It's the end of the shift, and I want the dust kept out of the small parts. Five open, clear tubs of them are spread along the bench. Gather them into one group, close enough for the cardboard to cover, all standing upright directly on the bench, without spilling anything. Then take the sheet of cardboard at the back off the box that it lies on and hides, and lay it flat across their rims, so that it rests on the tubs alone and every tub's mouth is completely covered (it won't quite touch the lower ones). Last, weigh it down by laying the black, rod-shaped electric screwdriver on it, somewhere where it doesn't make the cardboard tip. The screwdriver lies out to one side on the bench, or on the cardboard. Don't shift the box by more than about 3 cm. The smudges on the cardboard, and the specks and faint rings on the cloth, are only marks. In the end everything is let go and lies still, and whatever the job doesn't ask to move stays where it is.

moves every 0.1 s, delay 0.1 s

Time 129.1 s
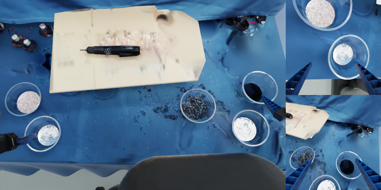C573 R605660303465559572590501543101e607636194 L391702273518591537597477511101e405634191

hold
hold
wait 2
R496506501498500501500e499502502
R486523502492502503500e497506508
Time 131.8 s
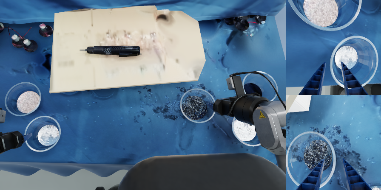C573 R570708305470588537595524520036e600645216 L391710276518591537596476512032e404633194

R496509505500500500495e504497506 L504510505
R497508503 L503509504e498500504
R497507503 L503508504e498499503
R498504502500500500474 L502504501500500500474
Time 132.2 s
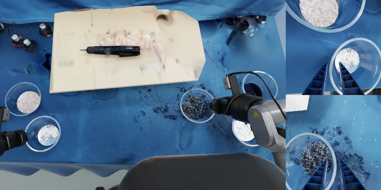C573 R569711307470588537595524520026e600645218 L392713277518591537596476512026e404634196

R499501501500500500474 L501501501500500500474
R499500501501500500487 L501501501500500500488
hold
hold
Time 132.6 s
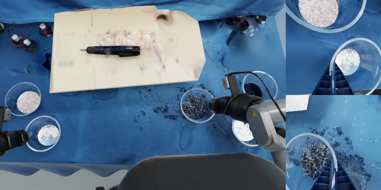C573 R568712307470588537595524520004e599645218 L392714278518591537596476512002e404634196

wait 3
R500494500 L500495499
R500488500 L500488499
R501484500 L499484500
R501483501 L499483501
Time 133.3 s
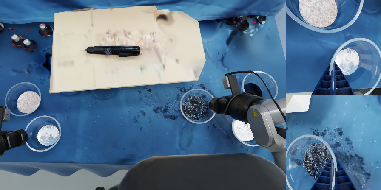C573 R568709307470588537595524520004e600645218 L392712278518591536596476512002e403633195

R500485501e513491504 L499486500
R500491501e511492504 L499491500
R500497501 L499496500
R498498501 L500498500
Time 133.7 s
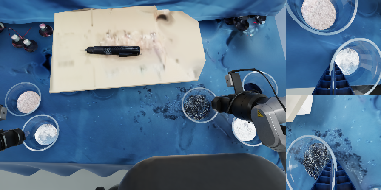C573 R569705307471588537595523520004e603643218 L392708278518591537596476512002e402632194

R498498501 L500498500
R499498501 L500498501
R499498501 L500498501
R499498501
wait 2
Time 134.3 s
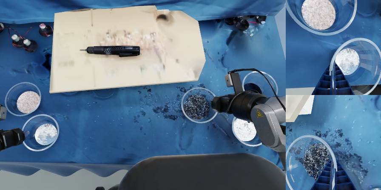C573 R568705307470588537595524520004e603643219 L392707278518591537596476512002e402632194

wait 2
R496500501 L506500500500501500499
R491500501 L512500501500502500499
R487501500 L515501500500503500499
R487501500e501499506 L515502499500503500499
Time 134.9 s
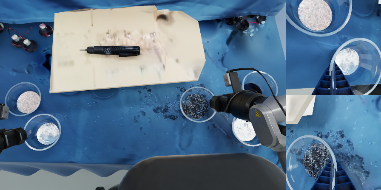C573 R566705307470588538595524520004e603643219 L395707278519591537597476510002e402632194

R488500500e503498507 L515502499499503500499e498496498
R491500501 L513502499e497495498
R491501501 L513501500500503500499
R491501500 L514501499500503500499
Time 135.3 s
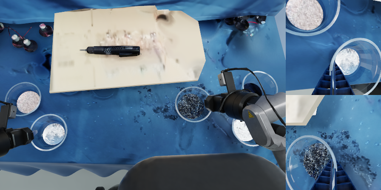C573 R562705308470588537595524520004e603643221 L401707278520591536597476507002e402631193

R491501500 L514501500500503500499
R492500500e502498506 L515502500500503500499
R492500500e503497506 L516502500500503500499
R492500500 L516501500500503500499
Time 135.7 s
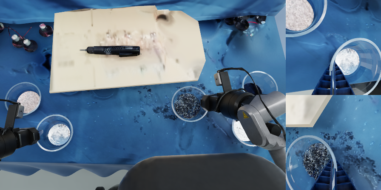C573 R559705308470588537595524519004e602643222 L406707279522591535597476503002e403632193

R491501501 L516501500500503500499
R491501501 L516501500500503500499e498498501
R489501500 L515502500500503500499e497497501
R486501500 L514501500500503500499
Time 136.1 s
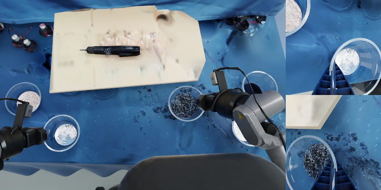C573 R556705309470588537595524520004e602643224 L413707279523591534597476499002e403632193

R484500500e498500509 L515501500500503500499
R484500501e499499510 L515501501500503500499
R485500502 L516501501500503500499
R484500501 L516501501500503500499
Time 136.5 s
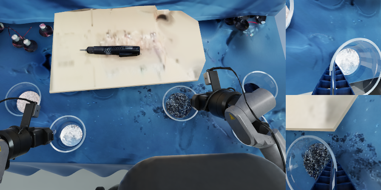C573 R550705309470588537595524520004e600644226 L418707279524591533597476495002e403632193

R484501500 L516501501500503500499
R485501501 L515500501500503500499
R485501501e497500510 L516500501500503500499
R485501501e498499510 L516501501500503500499
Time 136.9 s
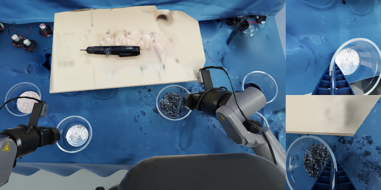C573 R544705310470588537595524520004e597646228 L424707279526591532597476491002e403633194

R485500502 L516501501500503500499e497499504
R485500501 L516500501500503500499e496498505
R484501500 L515500501500504500499
R485501500 L515500502500503500499
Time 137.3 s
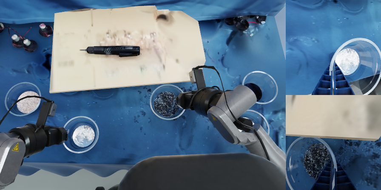C573 R538705310470588537595524520004e595646232 L431707279527591531596476487002e403633196

R485501501e496499510 L514501502500503501499
R485501501e497498511 L516501502501503500499
R486500502 L516500501501503500499
R485500501 L516500501500503500499
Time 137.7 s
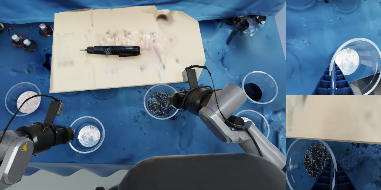C573 R532705311470588537595524520004e593646235 L436707280528591530596476483002e404635198

R485501501 L516500501500503500499e497499507
R484501501 L516500502500503500499e497499507
R485501501 L515501501500504500499
R485501500e495498511 L515500502501503500499
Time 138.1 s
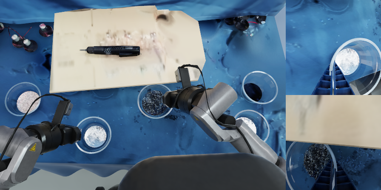C573 R526705312470588537595524520004e589647237 L443707280529591528595476480002e404635200

R485501500e496497512 L516500501500503500499
R485500502 L516500501500503500499
R485500502 L516500502501503500499
R485500501 L516500501e497499509
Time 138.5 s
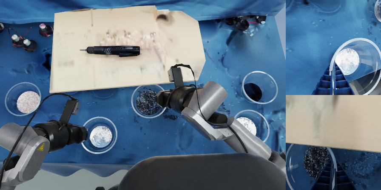C573 R520705312470588537595524520004e586647241 L448707280530591527594476476002e405637202

R485501501 L516500501500503500499e496498510
R484501501 L515500502500504500499
R485501501e492498510 L515500502500503500499
R485500501e493497510 L516500501
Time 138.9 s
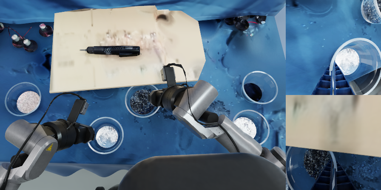C573 R514705313470588537595524520004e582648243 L454707280531591526593476472002e405637205

R487500501 L514500501501502500499
R488504501 L513504502e499500508
R489508500 L513507502e500501509
R490508500 L509508501
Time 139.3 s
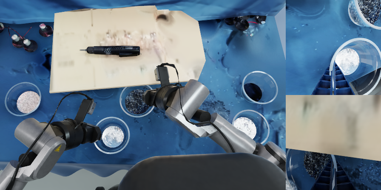C573 R509706313470588537595524520004e579647246 L460708281532591526593476471002e406639208

R493510500 L506510500
R497513500 L503513501
R499515500 L502515500
R500510499499499500529 L502509500500501500531
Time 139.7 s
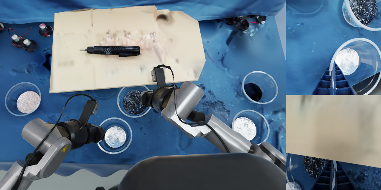C573 R506710314470588538595524520004e576648246 L462712281532591526593476470002e407640208

R501506497499499499529 L501503500500501500531
R501503498500500499520 L501501500500500500521
R501502499
R500502498
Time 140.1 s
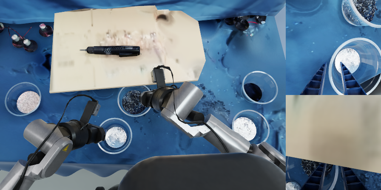C573 R507711314470588537595524520031e576648246 L462714281532591526592476470031e408640209

R500502498
R501502498
R502497497 L498495499
R504492496 L496489497
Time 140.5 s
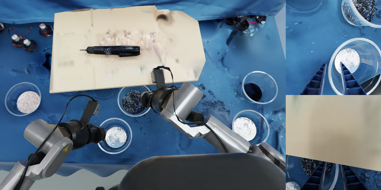C573 R507711313470588537595524520031e576648245 L462714281532591526592476470031e407640208

R504489496 L495486496
R505489496 L495487496
R504489496 L494487496
R505489496500500500505 L494487496500500500505e488488500
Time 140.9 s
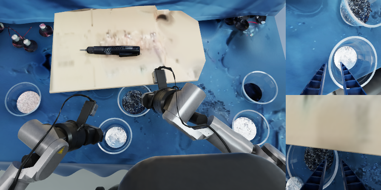C573 R508707311470588537595524521031e578648245 L460708279532591526592476470031e405638207

R505489496500500500505 L494487496500500500505e488487500
R505489497 L495487496
R504489496 L495486496
R504489496 L495487496
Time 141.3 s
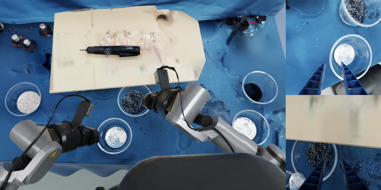C573 R509703309470588537595523521035e580648244 L458703278532591526592476470036e401634207

R505488496500500501505 L494487496
R505487496500500501505 L494487496e488485500
R506487496 L494486496e487483501
R505487495 L495486496
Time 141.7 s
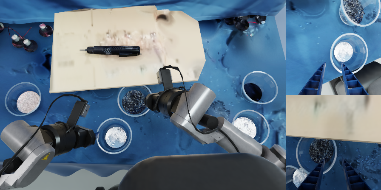C573 R511698307469588537595524521039e583647244 L456698276532591526592476470036e398629206

R505487495 L495486496
R505487495 L494487496
R505487496 L494487496
R505487496 L495487496
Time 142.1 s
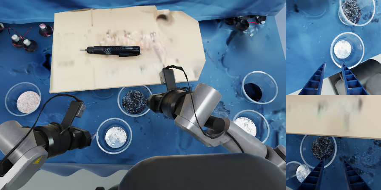C573 R513693305469588537595524521039e585647244 L454692275532591526592476470036e395625206

R503492498 L496492497e493487501
R502497500 L498497499e495491502
hold
hold
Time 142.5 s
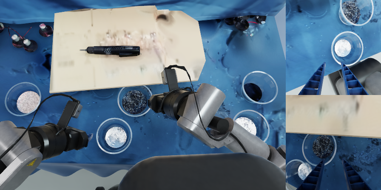C573 R514690304469588537595524521039e585646244 L453690274532591526592476470036e392621205

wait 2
L495501503500498500500e500500500
L481505514500492500500e500500500
L460510528500484501500e500500499
L441513537501477502500e500501499
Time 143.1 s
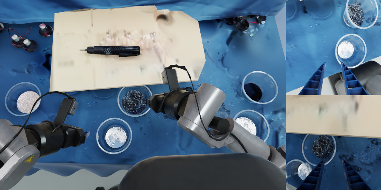C573 R514690304469588537595524521039e586646244 L448691278529591528595477478036e392621205

L425513540502472501500e501501498
L411512537502468501500e501501497
L402510529503466501500e501501497
L401507520504467501500e501500496
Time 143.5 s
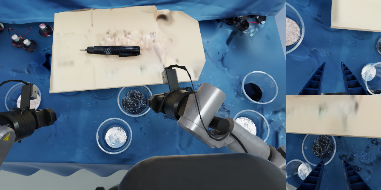C573 R514690304469588537595524521039e586646244 L416696294513591540596478517036e393621205

L406505509503469500500e501500497
L419502501503474500500e501501497
L437501497503480500500e501501497
L462501495502487500500e500500498
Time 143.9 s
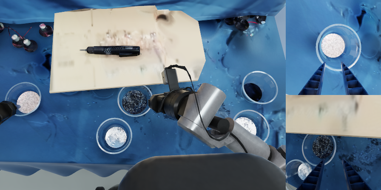C573 R514690304469588537595524521039e586646244 L380697298495589546582477552036e393621204

L485501497501495500500e500500498
L497501499
hold
hold
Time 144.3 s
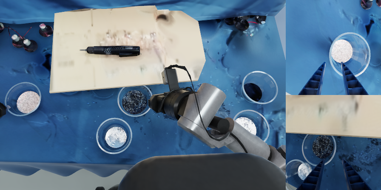C573 R514690304469588537595524521039e586646244 L374698297492588547578476558036e393621203

hold
R503501502499501500500e500500500
R513503507498504499500e502500498
R528507513498507499500e507500494
R543510518497509499500e512500490
R558513521496512499500e515499487
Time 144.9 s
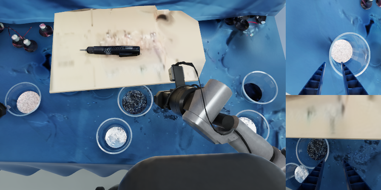C573 R522692308472589536596524514039e587646242 L374698297492588547578476558036e393621203

R570513521496515499500e517498485
R581513518495516499500e519497482
R589512514496517500500e520496481
R596509509497519500500e521495479
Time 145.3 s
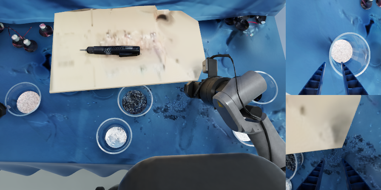C573 R551697315480591535597523493039e594645236 L374698297492588547578476558036e393621203

R599507502497519500500e521493478
R600502496498518500500e520492478
R597498490500518500500e519491478
R591495486501517500500e517491478
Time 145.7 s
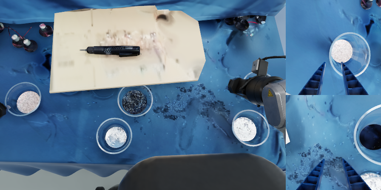C573 R590698315489593536592523468039e602642227 L374698297492588547578476558036e393621203

R583492483501515499500e515490481
R572489483502513499500e513491484
R558489484502510499500e510492486
R543492487502508500500e507494490
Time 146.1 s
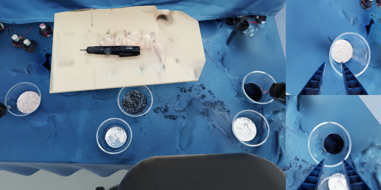C573 R622694308497592540584524452039e608639220 L374698297492588547578476558036e393621203

R525495493502505500500e504496494
R510498497e502498497
R502500499
hold
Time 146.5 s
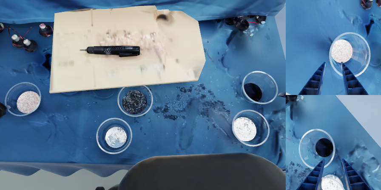C573 R630693305499591541581524447039e610637217 L374698297492588547578476558036e393621203

hold
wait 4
R500505503 L499504502
R500511505 L499508504
R499514506e506494503 L500509505
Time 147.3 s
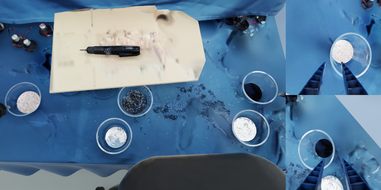C573 R631694306500591542581525447039e610637217 L373699298491588547578476558036e393622204

R498512505e509491502 L501507505
R500513503498499499491 L500506505
R500514504499499500491 L500506505
R499513507500500500495 L500507504
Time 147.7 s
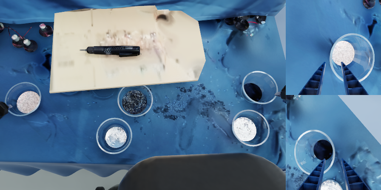C573 R631699308500591541582524447034e611635219 L373702299491588547578476558036e394623206

R499514506 L501507504
R498514506e502497506 L501507505
R499514506500500500494e503497506 L500509506500500499490
R499513505499499500494 L500510507500500499490
